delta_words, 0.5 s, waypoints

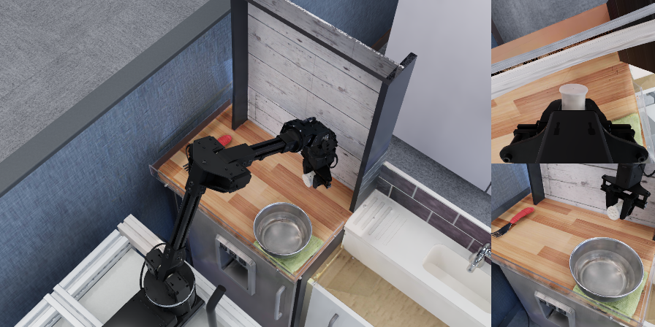R 134 1108 696, 1 100 1, 49 0 -87, 25. Camera 1181, -1 84 55, 100 1 0

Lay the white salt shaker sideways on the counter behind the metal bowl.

R right 25 down 42 near 20 cw 1 close 25
